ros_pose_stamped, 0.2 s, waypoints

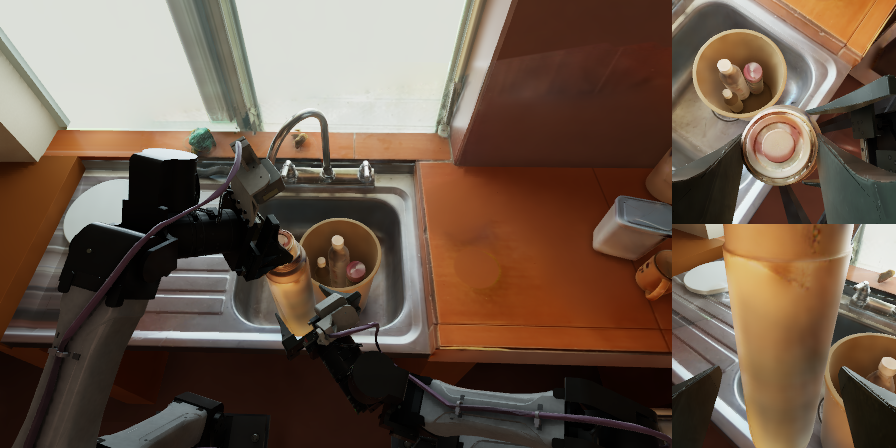R 186 52 224, 79 61 9, 61 -79 0, 87. L 228 79 352, 45 -72 -52, -82 -57 8, 51. Camera -81 -29 872, 55 4 -83, 4 -100 -2
right_pose: {position: {x: 0.1865, y: 0.0523, z: 0.2238}, orientation: {x: -0.638, y: -0.215, z: -0.699, w: 0.240}}
right_gripper: {position: 0.0865}
left_pose: {position: {x: 0.2282, y: 0.0789, z: 0.3523}, orientation: {x: 0.784, y: -0.385, z: 0.414, w: 0.257}}
left_gripper: {position: 0.0508}

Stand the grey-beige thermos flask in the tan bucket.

right_pose: {position: {x: 0.1605, y: 0.0296, z: 0.2178}, orientation: {x: -0.656, y: -0.208, z: -0.687, w: 0.235}}
right_gripper: {position: 0.0870}
left_pose: {position: {x: 0.2280, y: 0.0788, z: 0.3560}, orientation: {x: 0.778, y: -0.391, z: 0.420, w: 0.255}}
left_gripper: {position: 0.0107}
